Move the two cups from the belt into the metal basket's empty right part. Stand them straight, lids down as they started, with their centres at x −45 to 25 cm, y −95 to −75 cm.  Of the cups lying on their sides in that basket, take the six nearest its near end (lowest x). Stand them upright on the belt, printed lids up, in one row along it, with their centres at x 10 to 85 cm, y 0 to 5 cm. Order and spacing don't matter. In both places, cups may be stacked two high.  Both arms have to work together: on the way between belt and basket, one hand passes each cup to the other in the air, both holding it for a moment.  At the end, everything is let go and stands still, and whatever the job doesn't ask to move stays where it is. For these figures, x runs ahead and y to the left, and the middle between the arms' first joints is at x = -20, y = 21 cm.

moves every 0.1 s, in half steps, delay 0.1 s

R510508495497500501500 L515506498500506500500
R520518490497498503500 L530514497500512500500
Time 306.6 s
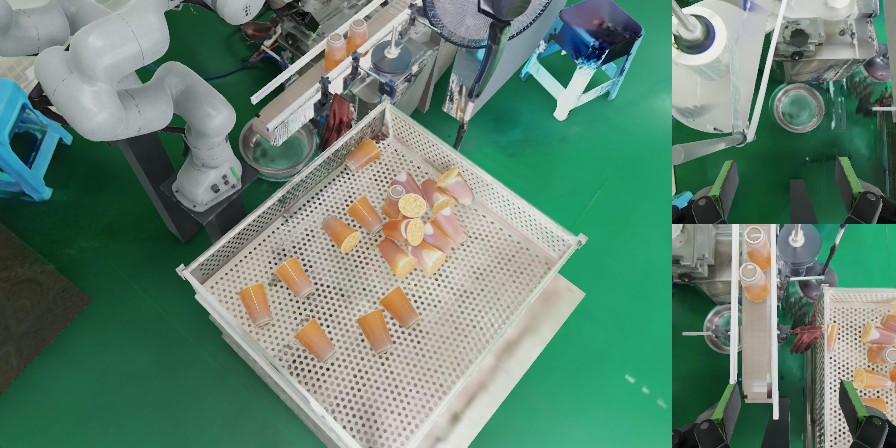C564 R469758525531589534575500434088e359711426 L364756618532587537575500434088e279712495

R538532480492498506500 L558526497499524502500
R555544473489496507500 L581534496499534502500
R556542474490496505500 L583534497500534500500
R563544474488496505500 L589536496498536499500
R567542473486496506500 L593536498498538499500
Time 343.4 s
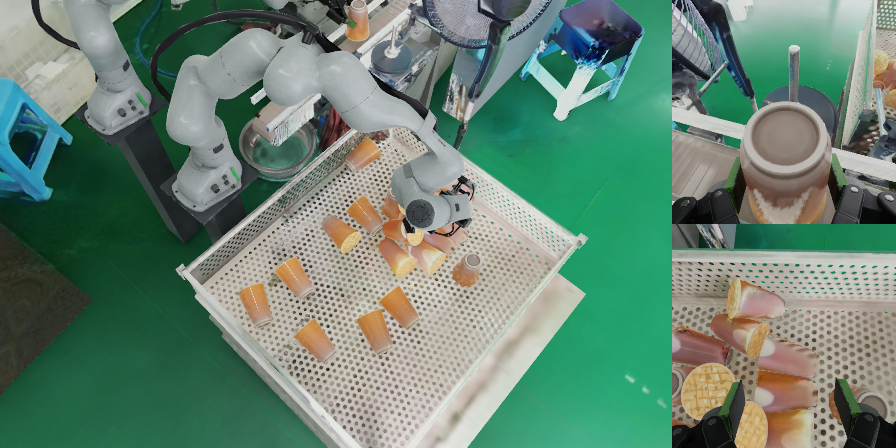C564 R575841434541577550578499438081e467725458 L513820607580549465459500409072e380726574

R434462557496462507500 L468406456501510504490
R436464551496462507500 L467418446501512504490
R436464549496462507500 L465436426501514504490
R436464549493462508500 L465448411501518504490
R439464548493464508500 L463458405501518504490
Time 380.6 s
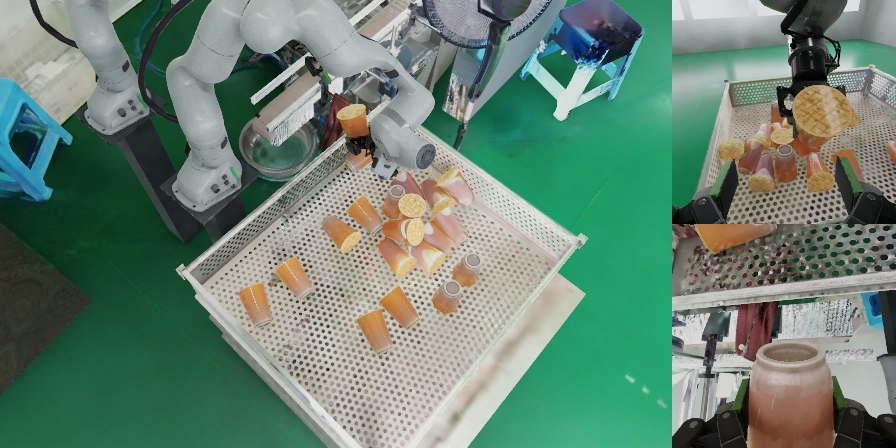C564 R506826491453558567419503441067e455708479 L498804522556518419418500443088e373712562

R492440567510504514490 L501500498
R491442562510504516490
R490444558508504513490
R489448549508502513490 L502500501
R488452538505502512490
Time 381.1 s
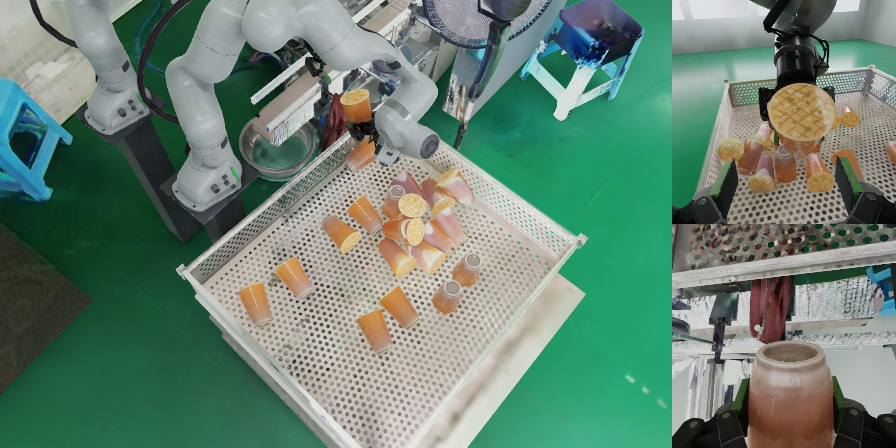C564 R508822501452553570418503442067e455708480 L498804522556518419418500443088e373712562

R486454531505502512490
R487456529505502512490
R487458529505502510490
R487458529505502510490
R487458529505502512490
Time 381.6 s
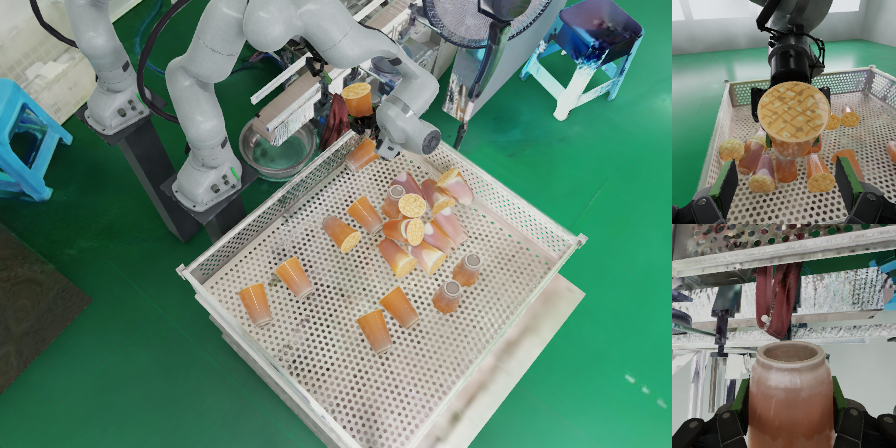C564 R508820505451551571418503442067e455708481 L498804522556518419418500443088e374712562

R487458529505502512490 L500500500
R486460525503502511490
R486464519503502509490
R485466514501502509490
R484466512501502509490
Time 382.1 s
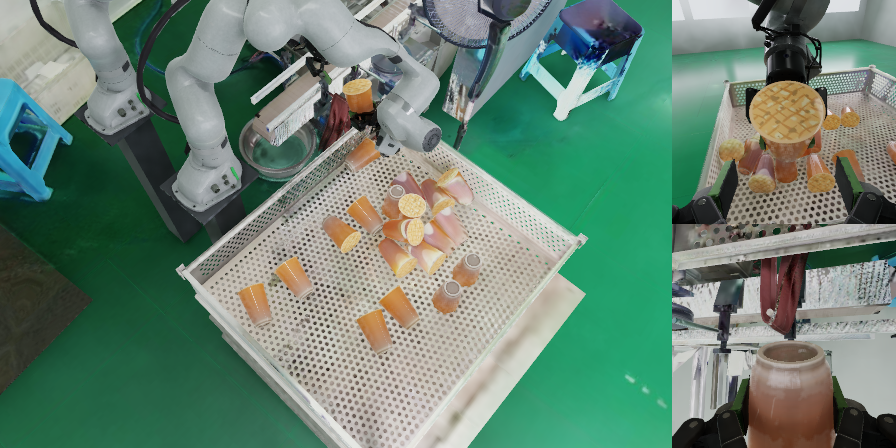C564 R509819507451549572418503443067e455708481 L498804522556518419418500443088e374712562

R484466510501502509490
R484466510501502509490
R484466510501502509490
R484466510501502509490
R484466512501502509490
R486468510502502507490
R489474507
R491480503
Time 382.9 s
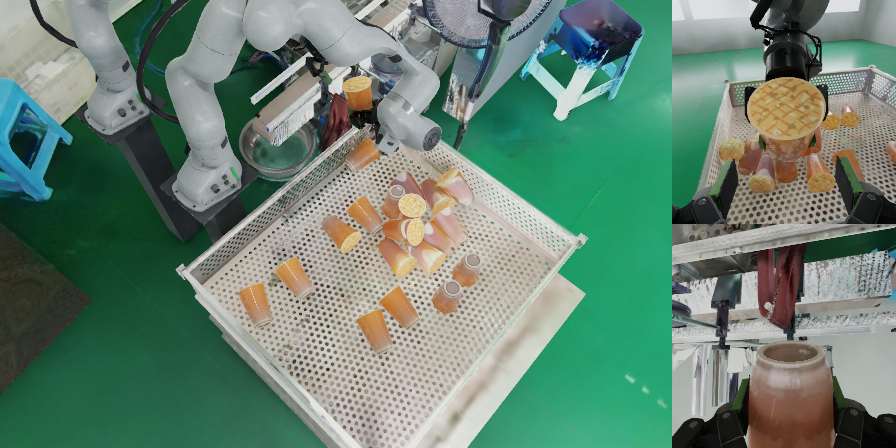C564 R508817508450548572418501443067e454708481 L498804522556518419418500443088e374712562

R491482503
R491484503
R491486501
R491488501
R491488501
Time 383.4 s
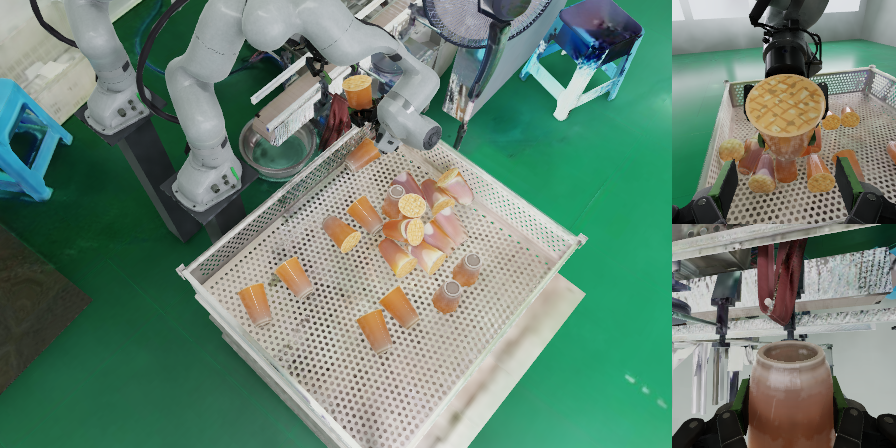C564 R508816508450547573418500443067e454708481 L498804522556518419418500443088e374712562

R491488501
R491490501
R491490501
R491494501
R491496501 L506500487
R492498500 L514500475497500501500
R492500500 L528498456
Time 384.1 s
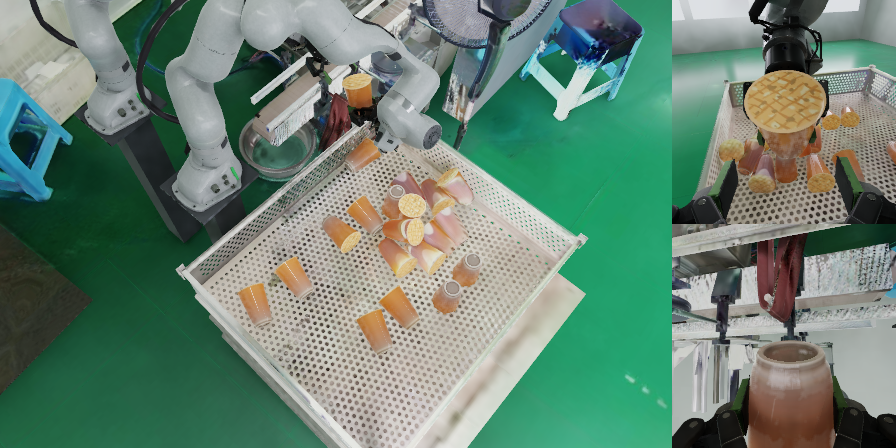C564 R507815508450547573418500443067e453707481 L499804521556518419418500443088e374713562

R494500500 L538496445
R496500501 L533496454
R496500501 L534496458
L530496465496498505500
L530494472496498505500
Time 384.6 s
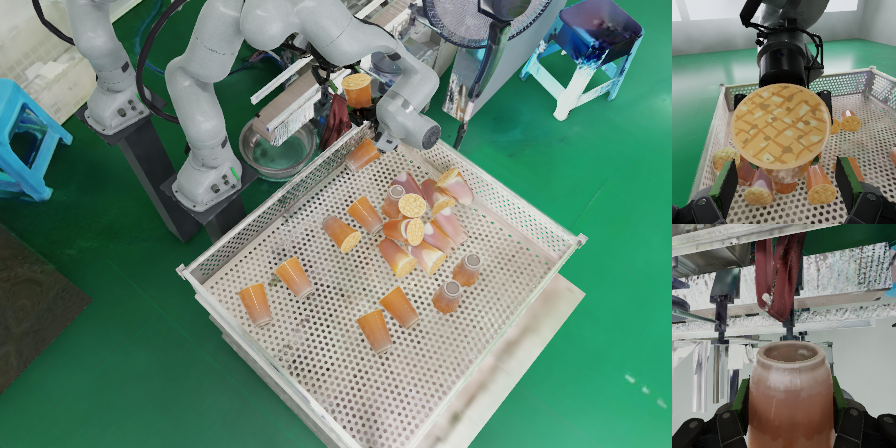C564 R507815508450547573418500443067e453707481 L504804512555518419417500444088e377715559

L522494482
L519494485
L517494486
L515496486
L516494484
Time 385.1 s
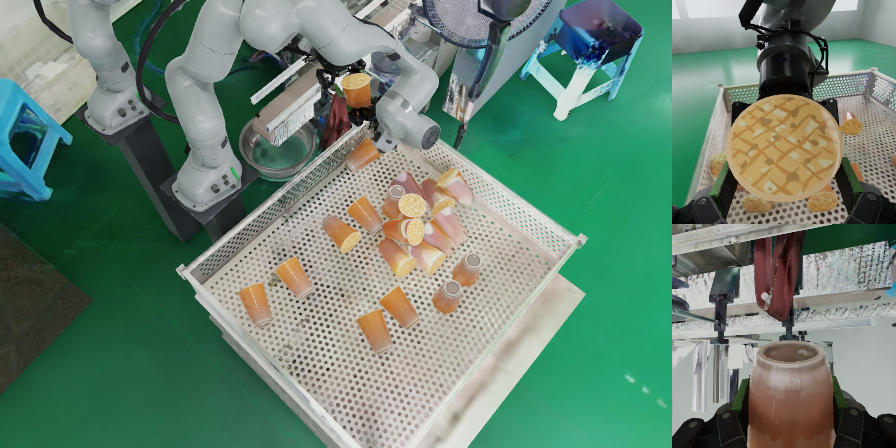C564 R506815508450547573417500443067e453707481 L507803508555519418417500444088e378716558

L514496488
L514494488
L514494488
L511496491
L510496495
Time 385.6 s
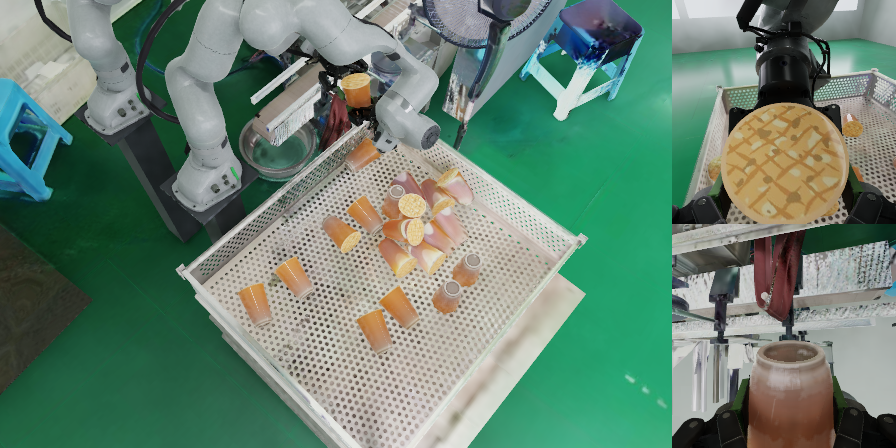C564 R506815508450547573418500443067e453707481 L508803505555519418417500444088e379717557

L507496498
L506496500
L504496501
L504496501
L504496501
L504496501
L504496501
L504498501
hold
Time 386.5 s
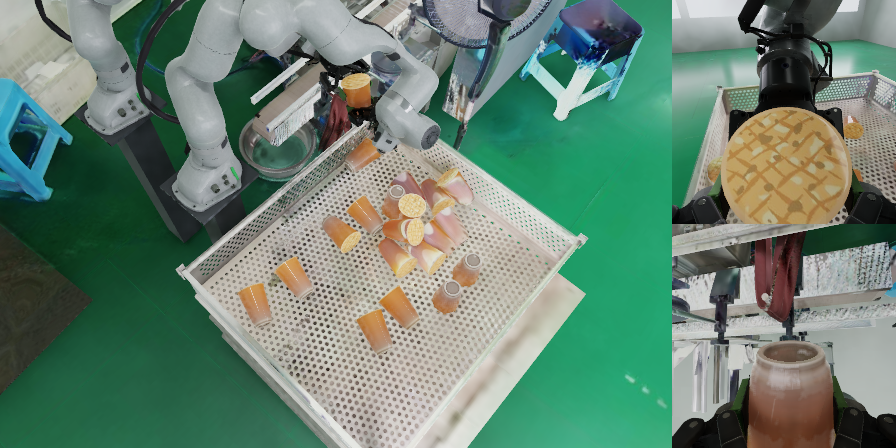C564 R507815508450547573417500444067e453707481 L509802505555518419417498444088e380717556

hold
hold
L500500500498500499460
L500498500500500500460
L500498500500500500460
